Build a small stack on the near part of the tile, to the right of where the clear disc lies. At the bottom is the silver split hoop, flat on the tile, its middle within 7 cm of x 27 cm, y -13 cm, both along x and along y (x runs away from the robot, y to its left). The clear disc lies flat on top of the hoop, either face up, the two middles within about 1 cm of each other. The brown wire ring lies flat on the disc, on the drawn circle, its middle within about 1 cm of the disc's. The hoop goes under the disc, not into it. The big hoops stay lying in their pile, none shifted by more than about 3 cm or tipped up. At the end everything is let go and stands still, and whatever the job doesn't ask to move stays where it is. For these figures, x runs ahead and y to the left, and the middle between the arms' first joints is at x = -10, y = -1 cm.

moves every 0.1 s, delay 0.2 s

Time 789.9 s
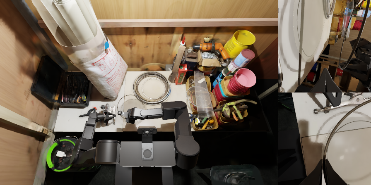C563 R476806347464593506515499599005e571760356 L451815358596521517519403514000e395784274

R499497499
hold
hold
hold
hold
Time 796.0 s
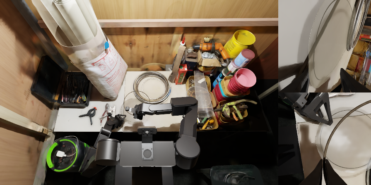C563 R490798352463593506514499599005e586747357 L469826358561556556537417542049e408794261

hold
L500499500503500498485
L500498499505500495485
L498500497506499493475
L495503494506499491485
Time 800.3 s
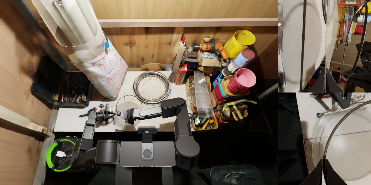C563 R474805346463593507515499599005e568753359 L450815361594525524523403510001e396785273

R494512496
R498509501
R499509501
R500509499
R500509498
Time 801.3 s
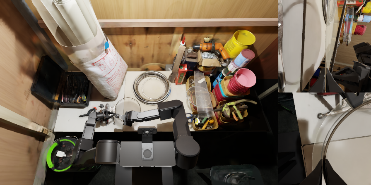C563 R471814345463593507515499599005e564758357 L450815361594525524523403510001e396785273

hold
hold
hold
R500500499500500500514
R500500499500500500510
R500500499500500500508
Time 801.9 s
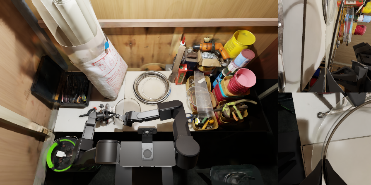C563 R471815345463593507516499599006e564759357 L450815361594525524523403510001e396785273

hold
hold
hold
R503487505500501500500
R506475510500503500500
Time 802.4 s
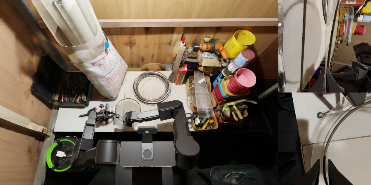C563 R471815345463593507516499599013e565758357 L450815361594525524523403510001e396785273

R511471522500506502500
R516470534502508503500
R522477540502510501500
R515484526501506500500
R512486526502506501505
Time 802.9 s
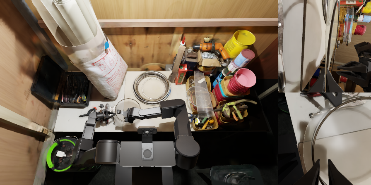C563 R476808353464593509525500597013e569755358 L450815361594525524523403510001e396785273

R516489532501508501505
R522489542501511500500
R519491538502510499500
R518493537502510500500
R519494537501510500500
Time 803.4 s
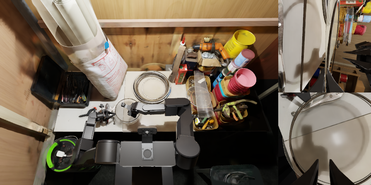C563 R483805364465593513535500594017e577752358 L450815361594525524523403510001e396785273

R525495545502512500500
R521494539502510499500e515496498
R519494537502509500505e513497498
R518497538501510501505
R525502542500512500500
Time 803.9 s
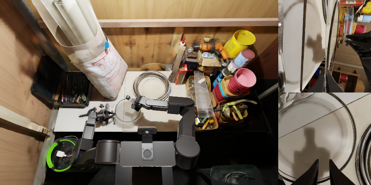C563 R489804376467593518546500589019e582751357 L450815361594525524523403510001e396785273

R522501535501510499500
R521501534501510499500
R520503534501510500500
R524504541500512500500
R521503532500510500500
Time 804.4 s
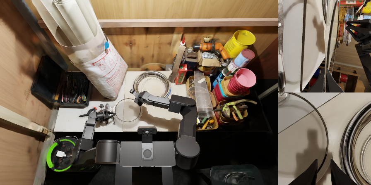C563 R496807388470593522557499582021e585751357 L450815361594525524523403510001e396785273

R522506533501510500500e505503497
R521509534501509500500
R523515536500511500500
R519514526499509500500
R514513520499507500500
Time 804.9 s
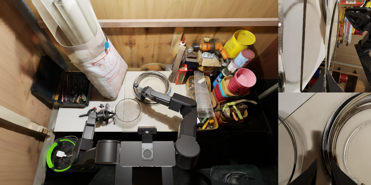C563 R505811404473592527568498573021e585751356 L450815361594525524523403510001e396785273

R509512516499505501500
R508512515499505501500
R508511512499505500500
R507508511500504500500
R504506509500503501500
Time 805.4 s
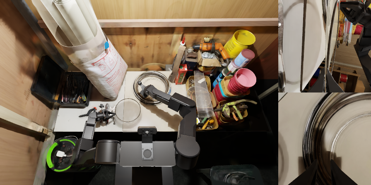C563 R509818410476593528573499568021e584753356 L450815361594525524523403510001e396785273

R504505508499503501500
R505505508499503501500
R504504508500503501500
R504504508500503501500
R503503505
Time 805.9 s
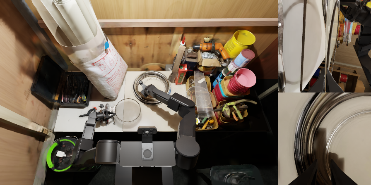C563 R511820413476593529575499566021e583754356 L450815361594525524523403510001e396785273

R502501504
R501499503
R501499503
R501498503
R501498503
R501499502
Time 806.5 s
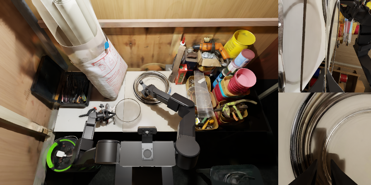C563 R511822414476593529576499565021e583754356 L450815361594525524523403510001e396785273

hold
hold
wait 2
R500508498
R500514497
R501518494
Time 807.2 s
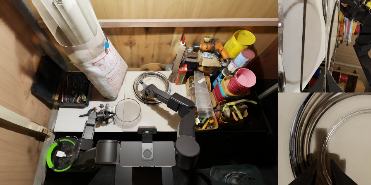C563 R511822415476592530576499564021e583755355 L450815361594525524523403510001e396785273

R501512495
R501508499
R501508501
R501510500
R501512498
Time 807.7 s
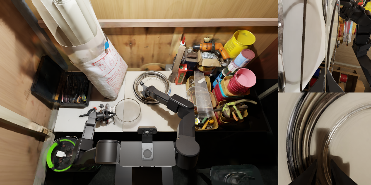C563 R511826414475592530577501564021e582757355 L450815361594525524523403510001e396785273

R501509498
R501508498
R501509499
R501508498
R501506498
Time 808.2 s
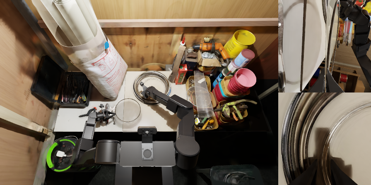C563 R511829414475592530577501564021e581758354 L450815361594525524523403510001e396785273

R501503498
R501502499
R500502499
R500502499
hold
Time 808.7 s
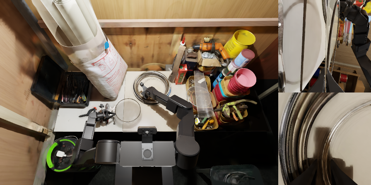C563 R512831413475592529577500564021e581759354 L450815361594525524523403510001e396785273

hold
hold
hold
R500500500500500499479
R500500500500500499479
R500499500500500500491
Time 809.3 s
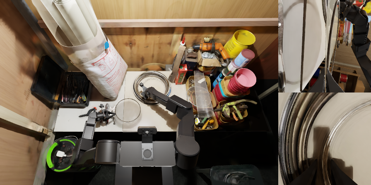C563 R512831413476592529576500564010e581759354 L450815361594525524523403510001e396785273

R501499501500500500494
R501499501500500500494
R502499501500501500494
R502487498
R503474494
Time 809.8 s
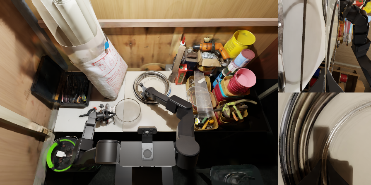C563 R511831413476592529576500565007e582758354 L450815361594525524523403510001e396785273

R505464479501500501494
R508457469502501502494
R504463463502500503494
R497473461502498503494
R497481460502498503494e521510485
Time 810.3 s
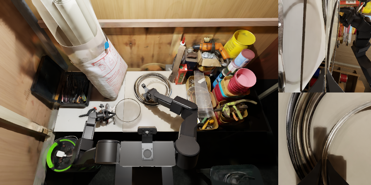C563 R518821403481594530581498559007e590758351 L450815361594525524523403510001e396785273

R499490455500498503494e520515482
R504495453499500503494
R505493457500500502494
R503493458500500503494
R504497455
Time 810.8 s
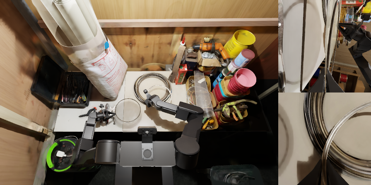C563 R520817386481593532583498556007e599762345 L450815361594525524523403510001e396785273

R505501453499499501494
R506501454500500501494
R504501455500500502494
R505503454
R506507455498499501494
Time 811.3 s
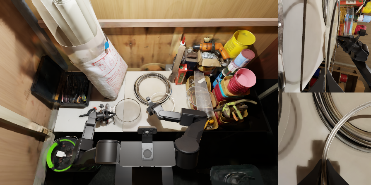C563 R524817371482592534585498552007e604765339 L450815361594525524523403510001e396785273

R506509458499500501494
R505510461499500502494e507517479
R503507470e506513483
R503509480
R501509489500500501494
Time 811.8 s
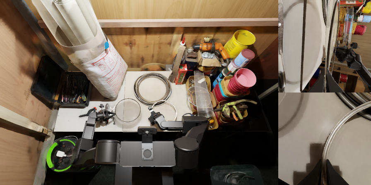C563 R528824352482593533586499551007e607772332 L450815361594525524523403510001e396785273

R503511489
R503513488
R504510492
R505509495
R506509496
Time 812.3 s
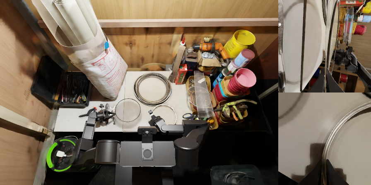C563 R527828348480592533586500551007e608776328 L450815361594525524523403510001e396785273

R505509496
R505510495
R505509496500501499494
R505506496
R504503497
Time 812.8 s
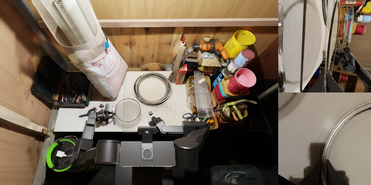C563 R527831346480592533586500551007e608777326 L450815361594525524523403510001e396785273

R503503498
R503503498
R503503498
R503503498
R503502498
R503502499
R503502499
R504499498
R505496497
R505496497
R503496496
R501499496
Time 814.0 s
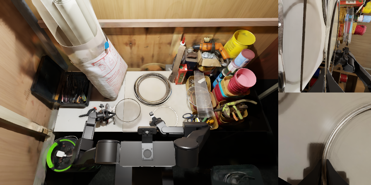C563 R529831346482592534587499550007e609777325 L450815361594525524523403510001e396785273

R499500496
R499500496
R498500496
R498499495
R498499495
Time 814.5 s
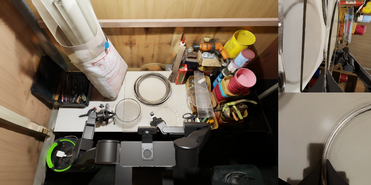C563 R530831346482592535587498549007e610777325 L450815361594525524523403510001e396785273

R498499495
R498499495
R498499495
R498499495
R498499496499499501519
R498499496499499501519
R498499496499500501516
R497497499
R497497500
R497497500
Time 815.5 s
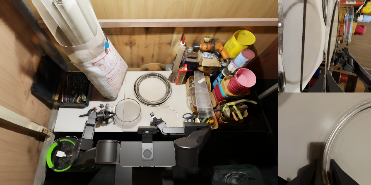C563 R531832345482593534587499549024e610777324 L450815361594525524523403510001e396785273

R497497500
R500483502
R504469504
R503469508
R512469515505502501500
R520472514503504501500
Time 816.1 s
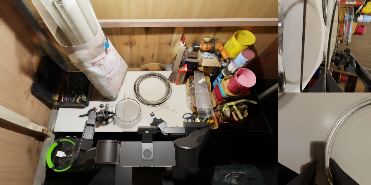C563 R531825345481593532587500550024e612774325 L450815361594525524523403510001e396785273

R524466518504504501500
R517474517504503501500
R517477517504503502500 L507501499
R523480517503504501500 L514501498
R533475523505506501500 L520501495
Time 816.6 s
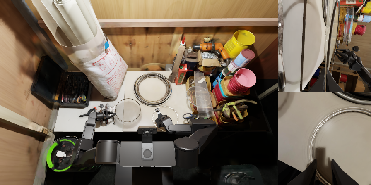C563 R539816348482592534589501546024e620766325 L450815361594525524523403511001e396785274

R524480519504504501500e520484487 L518500495
R523481519505504501500 L525501494
R525483519505505501500 L530503492
R535485517503506500500 L537501489
R526489513502504500500 L529501491
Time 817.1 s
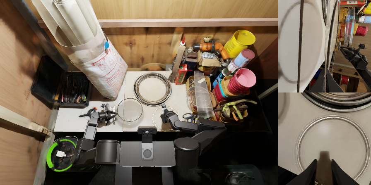C563 R551808356483590540592499540024e630758319 L457815361593526525524404511001e398786274

R526490515503505500505 L530500492
R528491517503505501505 L533502493
R539490521503507500500 L542500489
R534495517502507499500 L533500490
R532497518502507499500e510491482 L531499491
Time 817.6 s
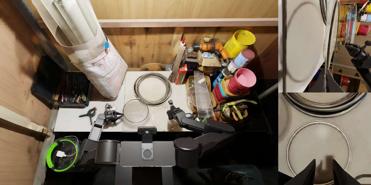C563 R563802362482588544594501535027e638750311 L471816359593526525524404511001e402790273

R533497518502506500500e510491481 L533501492
R544495522503509499500 L541499489
R538496518502508498500 L532498490
R520500511501505498500 L532499491
R507503505 L536501492
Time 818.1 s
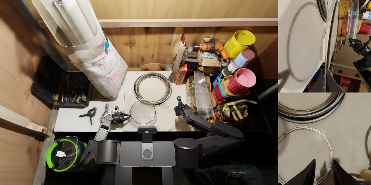C563 R577798369486586549596500528027e643744303 L484816356594525524524403510001e409795274

R504503503 L544499489
R504503503 L545496489500502498499
R504503503 L543497491
R504503503 L543496491e529515499
R503502503 L544495492e532515499
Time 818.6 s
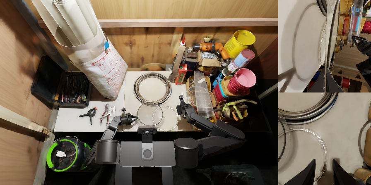C563 R578799369487586549596500527027e644743302 L500819353593528524526404512001e417800274

R501500503 L543494493
R500499502 L539497491
L527496494
L523495496
L521497497
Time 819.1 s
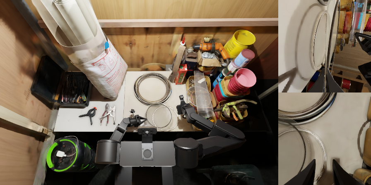C563 R579799370487586549597499526027e644743302 L515819351593527523525404512001e427805275

L523495496
L520496497
L516497499
L514497499
L513497499
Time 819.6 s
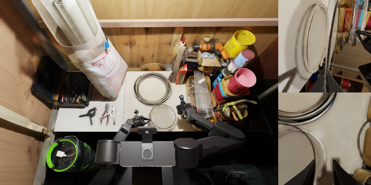C563 R579799370487586549597499526027e644743302 L523819349594527523525404511001e432807275

L513498499
L513498499
L513498499
L509498500
L506498500
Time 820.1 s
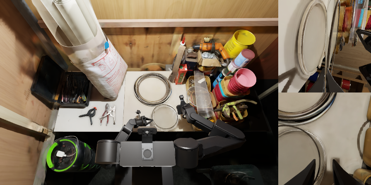C563 R579799370487586549597499526027e644743302 L527819349594526523524404511001e434807276

L505498500
L505498500
L505498500
L505498500
L504498500
L502499500
hold
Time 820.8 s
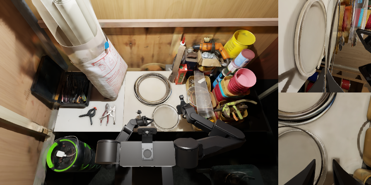C563 R579799370487586549597499526027e644743302 L528818349594526523524403511001e435808276

hold
L503506501500500502499
L505512501
L505510500
L502511499498500504499
L499510499498500506499
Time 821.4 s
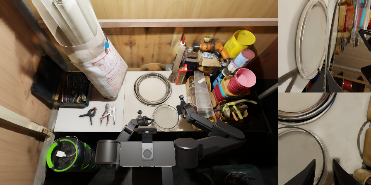C563 R579799370487586549597499526028e644743302 L530821349593527523525404511001e436808277

L500506499499500505499
L499505500499500504499
L499506500498500505499
L498508499498500507499
L498509498498500507499
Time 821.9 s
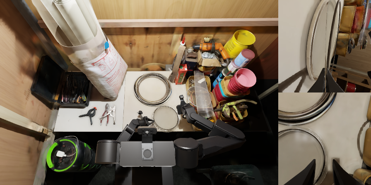C563 R579799370487586549597499526028e644743302 L530825349591535523533407513001e437808278

L497509497498500504499
L497508497
L496507497
L496507497
L496507497
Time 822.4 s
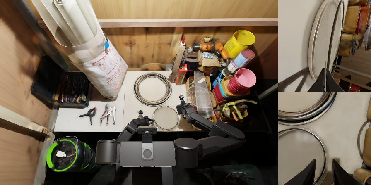C563 R579799370487586549597499526028e644743302 L530825349589540523538409514002e437808280

L497506498
L498505498
L498505498
L498505498
L498505498
L498505498
L498504498
L499503498
L499502499
L499502499
L499502499
L499502499
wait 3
L499500500500500501516
L499500500500500501516
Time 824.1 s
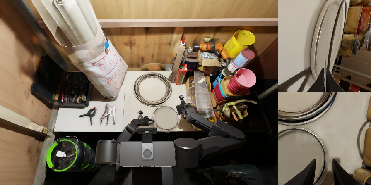C563 R579799370487586549597499526028e644743302 L530826349588541522538409515003e437808280

L501496501501500499513
L506487504503500497500
L505488504503500497500
L504491504
L503492503
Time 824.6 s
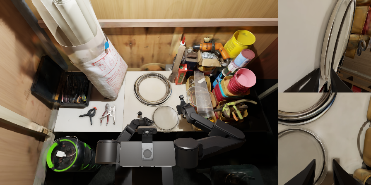C563 R579799370488586549597499526028e644743302 L528830348587544522541410516017e436808279

L496491500
L489488498
L477485496
L467486494
L460482492500500502505
